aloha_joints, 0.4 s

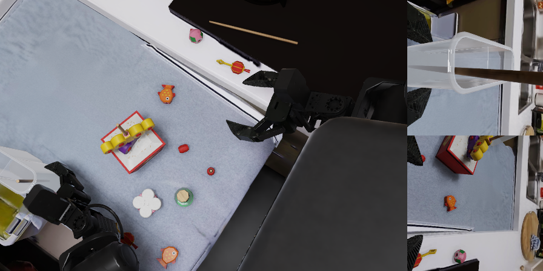R joints 59 -11 -3 -143 -7 24 4, 268 -217 163, 81 15 -57, 17 -98 -2, 95. L joints -9 20 -32 -84 34 14 30, 559 171 63, 87 3 -50, 3 -100 0, 63. Camera 176 27 926, 12 -19 -97, -84 -55 0
[-0.162, 0.345, -0.552, -1.463, 0.593, 0.243, 0.520, 0.66, 1.023, -0.186, -0.046, -2.498, -0.128, 0.421, 0.062, 1.00]

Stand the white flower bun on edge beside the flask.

[-0.162, 0.345, -0.552, -1.463, 0.596, 0.240, 0.516, 0.99, 1.023, -0.186, -0.046, -2.498, -0.128, 0.421, 0.062, 1.00]
